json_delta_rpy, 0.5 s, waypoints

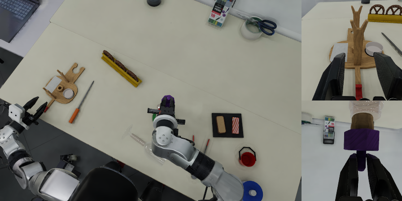R 352 4 221, 84 28 -47, -32 95 -2, 12. L 183 438 70, 98 -9 -18, -9 -100 0, 35. Camera 106 -58 940, 29 14 -95, 45 -89 0

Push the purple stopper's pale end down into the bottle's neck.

{"right": {"position": {"x": -2.2, "y": 1.1, "z": -5.7}, "rotation": {"roll": -0.3, "pitch": 0.2, "yaw": 0.7}, "grip": 0.00}, "left": {"position": {"x": 0.0, "y": 0.0, "z": -0.1}, "rotation": {"roll": 0.0, "pitch": -0.1, "yaw": -0.1}, "grip": 0.41}}
